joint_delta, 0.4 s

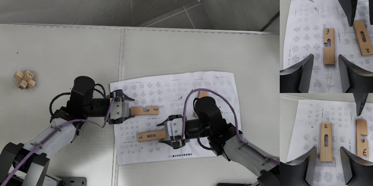R joints 34 95 29 23 -58 -40, 184 -24 40, -15 92 -36, 98 18 3, 47. L joints -20 94 32 21 58 41, 261 74 53, 8 -93 -35, -100 -6 -7, 48. Camera 146 42 1028, 17 1 -99, 4 -100 0

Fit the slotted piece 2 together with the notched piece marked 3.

R500523506489497491501 L496543500508493490499
